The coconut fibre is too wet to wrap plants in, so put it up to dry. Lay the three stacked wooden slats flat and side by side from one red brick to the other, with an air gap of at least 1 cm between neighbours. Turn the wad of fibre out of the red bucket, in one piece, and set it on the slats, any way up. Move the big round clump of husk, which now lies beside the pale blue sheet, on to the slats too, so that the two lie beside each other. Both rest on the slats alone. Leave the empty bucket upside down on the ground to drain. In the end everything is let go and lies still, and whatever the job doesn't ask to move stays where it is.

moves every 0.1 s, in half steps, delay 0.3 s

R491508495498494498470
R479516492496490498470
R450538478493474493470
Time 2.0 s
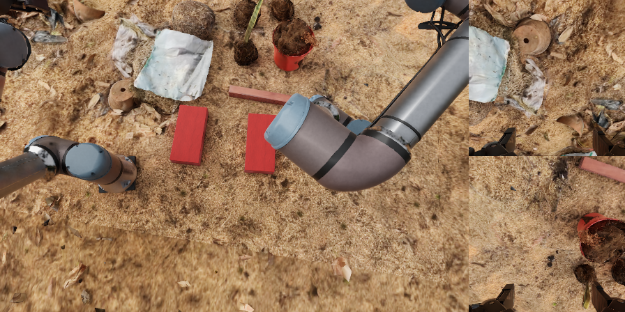C574 R608650416496589545400499493088 L360645394498587549400500495087

R423560467489462491490
R387586451483442486477
R358608437480428482493
R337624427476418477500
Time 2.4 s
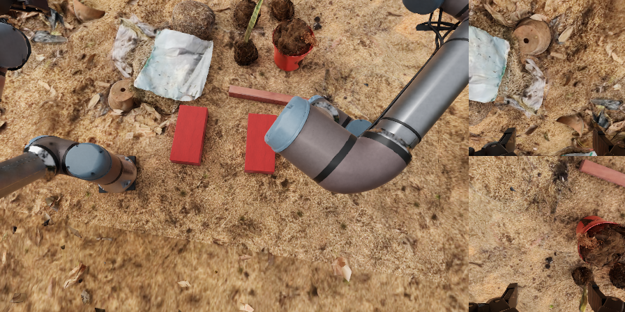C574 R605653414495590543401501486065 L360645394498587549400500495087

R326634420475410475500
R320640417473408475500
R317642414473406475500
R317644414473404475500
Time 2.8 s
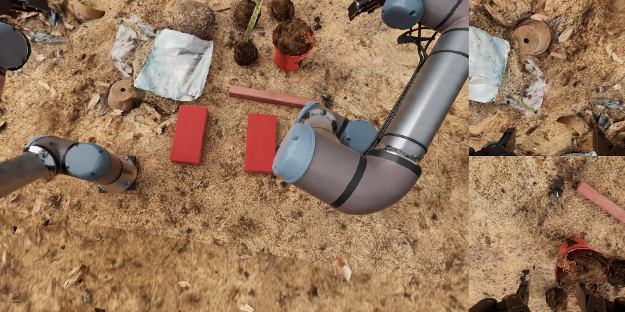C574 R588666407490594533410506458058 L360645394498587549400500495087

R317644414473404475500
R321650415473406475500
R324656417475408475500
R347674426476420477500
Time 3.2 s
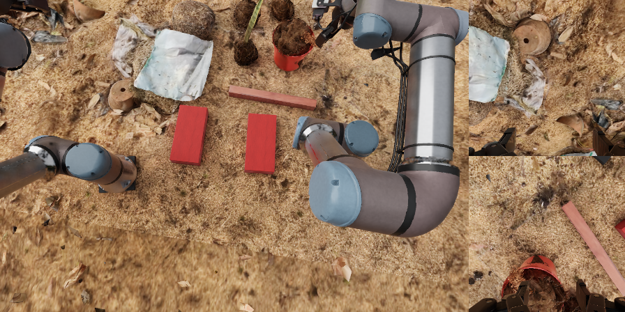C574 R568680399490598520430507429058 L360645394498587549400500495087

R367688434480430482500
R403686451485450486500
R434680464491464491500
R461646475495478493500
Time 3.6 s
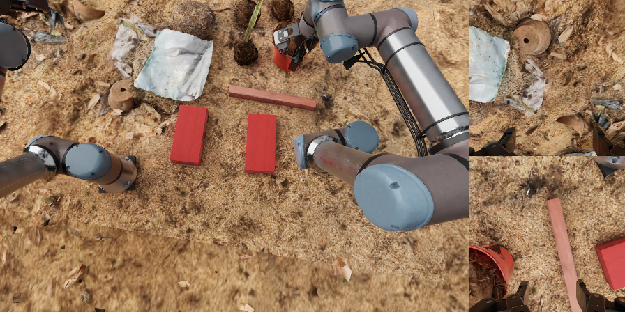C574 R548699390495600506462504408058 L360645394498587549400500495087

R480616486496488496500
R489576491498494498500
R494546495
R498524498
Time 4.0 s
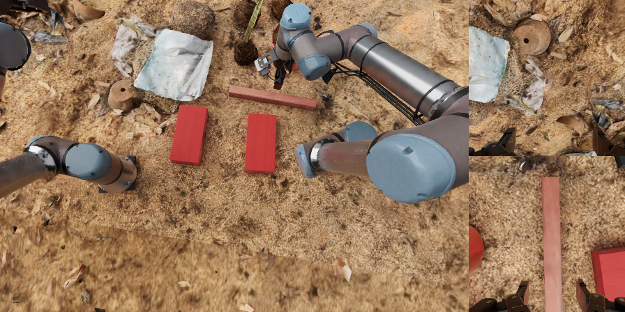C574 R538721385500600501479501402058 L360645394498587549400500495087

R500512498
R500506498
hold
hold
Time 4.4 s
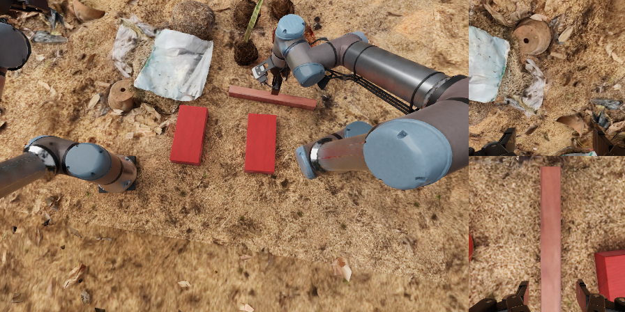C574 R537727384500600500480500402058 L360645394498587549400500495087

hold
hold
hold
R500510502
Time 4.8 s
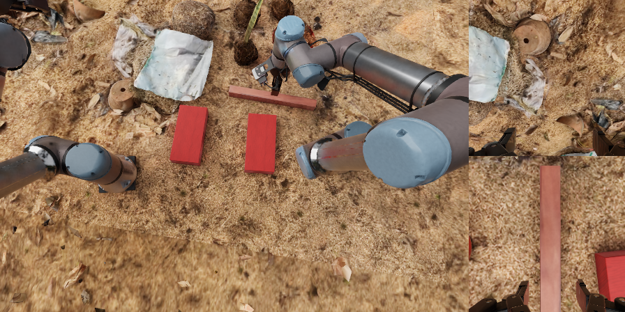C574 R537727384500600500480500402058 L360645394498587549400500495087

R500522502
R500552502
R500580502
R500594502500500500490
R500600500500500500490
R500586500500500500483
R500572500500500500483
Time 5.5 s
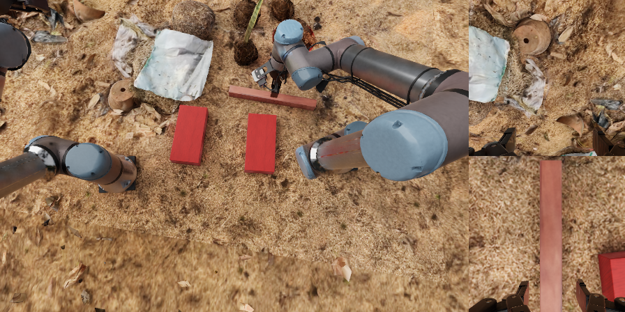C574 R537734385500600500480500402058 L360645394498587549400500495087

R500546500500500500482
R500526500500500500488
R500512500500500500486
R500504500500500500490
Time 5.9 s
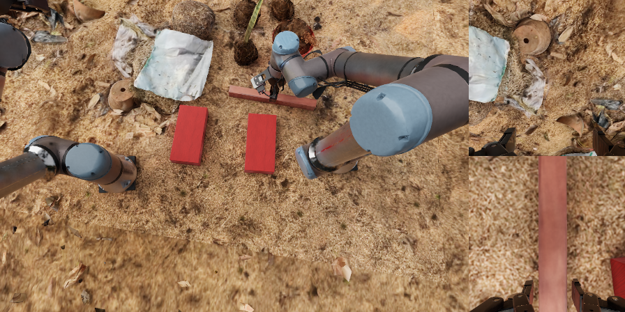C574 R537744385500600500480500402045 L360645394498587549400500495087

R500500500500500500481
R500498500500500500484
R500494500500500500464
R500492500500500500464
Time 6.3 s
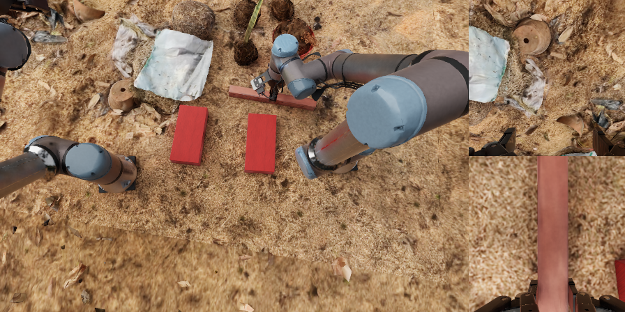C574 R537745385500600500480500402036 L360645394498587549400500495087

R500480500500500500464
R500468502
R498436502
R494408497
